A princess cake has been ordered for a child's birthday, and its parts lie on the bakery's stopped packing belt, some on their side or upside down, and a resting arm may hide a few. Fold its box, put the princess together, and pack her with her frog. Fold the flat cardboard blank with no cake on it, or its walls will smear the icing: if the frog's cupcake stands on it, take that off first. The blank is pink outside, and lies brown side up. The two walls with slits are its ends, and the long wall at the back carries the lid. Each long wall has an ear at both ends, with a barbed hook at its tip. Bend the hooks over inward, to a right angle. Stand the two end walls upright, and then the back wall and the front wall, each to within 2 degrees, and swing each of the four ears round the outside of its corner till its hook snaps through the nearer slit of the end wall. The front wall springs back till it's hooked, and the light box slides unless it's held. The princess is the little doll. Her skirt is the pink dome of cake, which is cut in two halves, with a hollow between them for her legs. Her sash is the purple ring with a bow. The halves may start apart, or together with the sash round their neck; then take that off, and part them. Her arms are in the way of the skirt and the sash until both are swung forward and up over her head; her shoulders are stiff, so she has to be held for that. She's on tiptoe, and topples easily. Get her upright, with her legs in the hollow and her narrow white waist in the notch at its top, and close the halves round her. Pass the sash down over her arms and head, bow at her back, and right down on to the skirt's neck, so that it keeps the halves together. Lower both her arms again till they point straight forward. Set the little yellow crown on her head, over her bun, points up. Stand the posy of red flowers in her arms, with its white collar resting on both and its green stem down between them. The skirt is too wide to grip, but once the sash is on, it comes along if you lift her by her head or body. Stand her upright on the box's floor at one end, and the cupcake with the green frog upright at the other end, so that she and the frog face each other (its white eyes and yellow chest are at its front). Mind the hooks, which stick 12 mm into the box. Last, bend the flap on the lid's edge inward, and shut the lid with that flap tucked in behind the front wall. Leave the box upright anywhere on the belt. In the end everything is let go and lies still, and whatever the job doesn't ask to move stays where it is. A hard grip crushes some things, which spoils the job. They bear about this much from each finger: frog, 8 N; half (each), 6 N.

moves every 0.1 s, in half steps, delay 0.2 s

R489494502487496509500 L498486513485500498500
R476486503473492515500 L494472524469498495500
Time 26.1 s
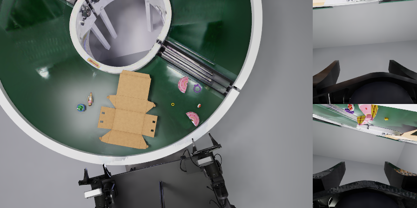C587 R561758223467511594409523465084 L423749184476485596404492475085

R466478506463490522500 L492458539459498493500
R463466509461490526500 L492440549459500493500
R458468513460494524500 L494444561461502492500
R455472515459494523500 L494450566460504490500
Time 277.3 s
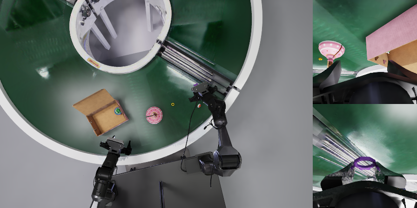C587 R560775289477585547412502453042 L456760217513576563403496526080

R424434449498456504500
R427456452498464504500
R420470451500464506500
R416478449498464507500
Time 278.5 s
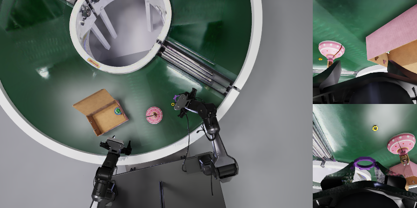C587 R529760271456586526456504410042 L456760217513576563403496526080

R415490439492462507500
R422490444494464508500
R419496441492464507500
R416502440492462507500
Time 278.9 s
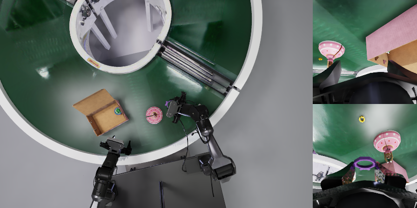C587 R518760263452586517474504404042 L456760217513576563403496526080

R422502444491466505500
R429506445491468505500
R438510450490472506500
R446510454490474506500
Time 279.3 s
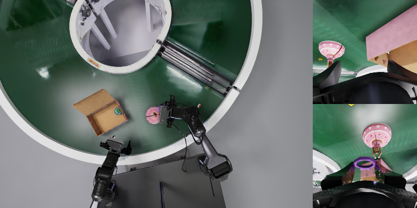C587 R507761257450586509492505400042 L456760217513576563403496526080

R457508460490480506500
R465508466490484506500
R472508471490486506500
R476508473491488505500
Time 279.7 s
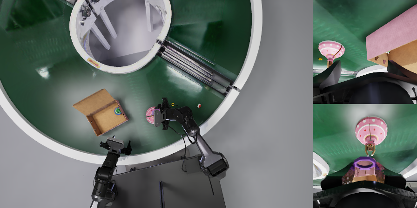C587 R500763253449586502503504400042 L456760217513576563403496526080

R478508474491490505500
R480508477491494505500
R484510482490496506500
R487514482490498506500
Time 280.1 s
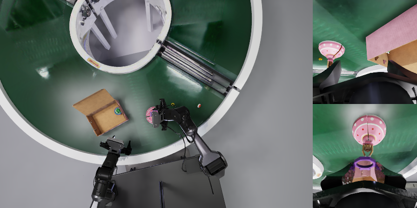C587 R498766251449586500508504400042 L456760217513576563403496526080

R489512481490498506500
R491506481490498506500
R490500482490498506500
R490498482490498506500
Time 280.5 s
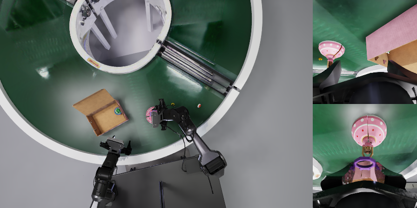C587 R498768251449586499509504400042 L456760217513576563403496526080

R490498482491500505500
R490496482491500505500
R494498484491498505500
R495498486494498502500
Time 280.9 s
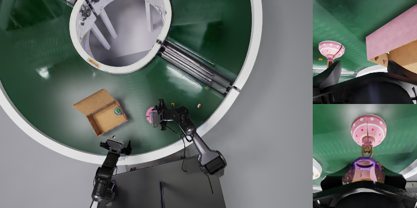C587 R497768251448586498509503400042 L456760217513576563403496526080

R499500490
R502500493
R500500494
hold
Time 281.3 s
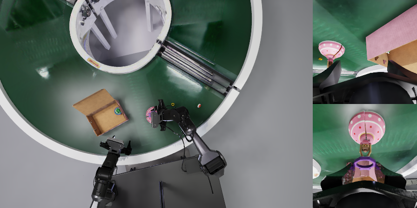C587 R496768250447585497509502400042 L456760217513576563403496526080

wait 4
R504508505
R508516506497500500500
R507526508
R505530509
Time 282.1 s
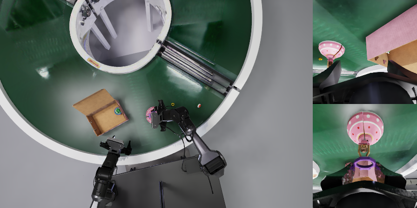C587 R497768249447585496509501400042 L456760217513576563403496526080

R504534507
R502534509
R501534510
R501532510
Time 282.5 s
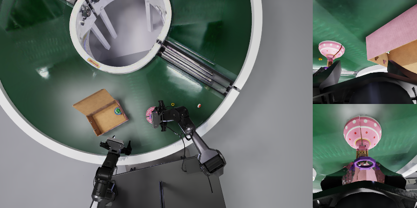C587 R497773248448585493511498401042 L456760217513576563403496526080

R501522510
R499520508
R498518507
R498520507
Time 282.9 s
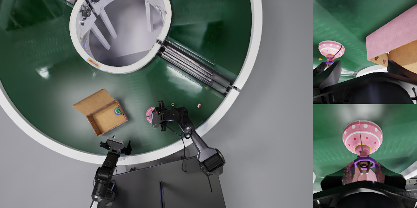C587 R497777248448585493510498401042 L456760217513576563403496526080

R498520504
R497520503
R497520503
R497516503
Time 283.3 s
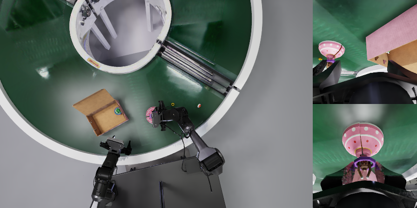C587 R497779248447585494509499400042 L456760217513576563403496526080

R498510504
R498506504
R498504504
R500504506
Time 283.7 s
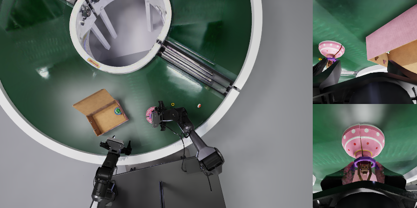C587 R497781248447585495509499400042 L456760217513576563403496526080

R500504506
R500504503
R500500503
hold
hold
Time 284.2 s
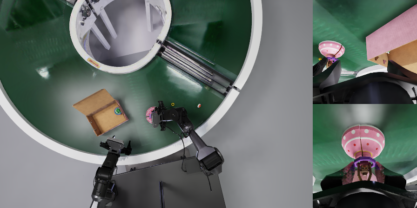C587 R497781248447585494509499400042 L456760217513576563403496526080

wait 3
R501502502
R501506502
R501508502
R501510502
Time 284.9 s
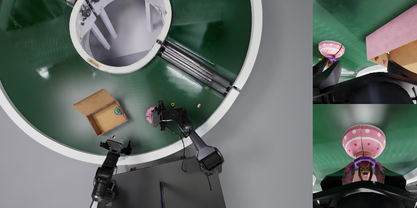C587 R497782248447585495509500400042 L456760217513576563403496526080

R501510502
R501510502
R501508502
R503508500
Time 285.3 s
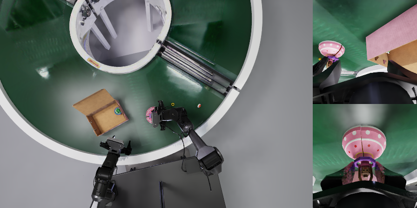C587 R497783249447585495509500400042 L456760217513576563403496526080

R502510499
R503510500
R502512499
R502514499
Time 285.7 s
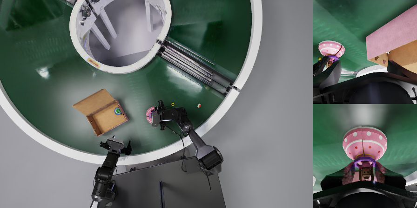C587 R497784249447585495509501400042 L456760217513576563403496526080

R502512499
R502510499
R502508499
R502508499
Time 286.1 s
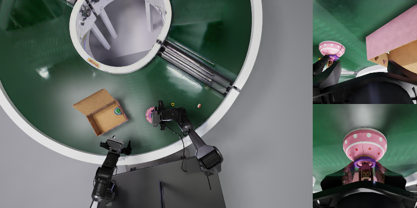C587 R497784249447584496509501400042 L456760217513576563403496526080

R502508499
R502506499
hold
hold
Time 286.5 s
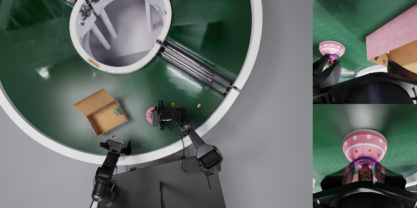C587 R497785249447585495509500400042 L456760217513576563403496526080

hold
R502500499500500500514
R502500499500500500512
R502500499500500500507
hold
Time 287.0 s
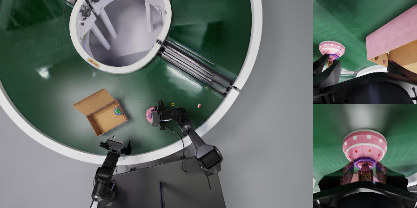C587 R497786249447585495509500400050 L456760217513576563403496526080

R500496503
hold
R500480503
R498464501
R501442504503506503500
R505424506504512505500
R513408512501526507500
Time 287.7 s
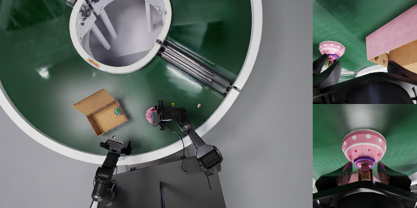C587 R497784249447584495508500400054 L456760217513576563403496526080

R517402520497536508500
R522398526492544509500
R524398527491546511500
R525398529492548512500
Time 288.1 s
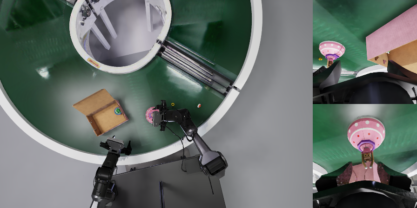C587 R498771251443582502494499400054 L456760217513576563403496526080

R525398531491548514500
R523396533492548515500
R525396534493550517500
R525396534495548518495
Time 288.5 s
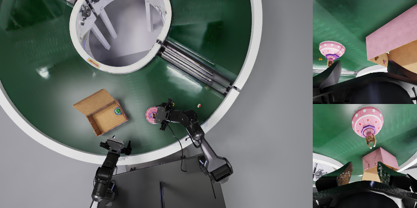C587 R501757254441580511470491405054 L456760217513576563403496526080

R523396536493548519495
R517392541493548522491
R510390545494548524493
R491440532483542517491
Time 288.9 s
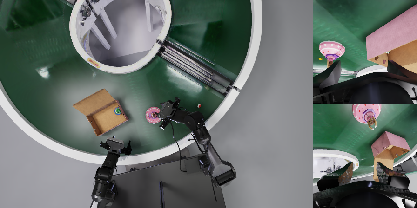C587 R505742259438576522448482417048 L456760217513576563403496526080

R473490518474534510494
R467536505466528503491
R466560498462526499493
R469564492462526496490
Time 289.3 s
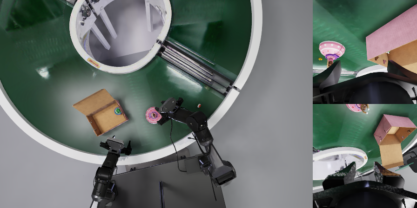C587 R504734261438574526433468433037 L456760217513576563403496526080

R474564491464528495493
R474566488464528492491
R475568487462528490494
R476570484464530489490
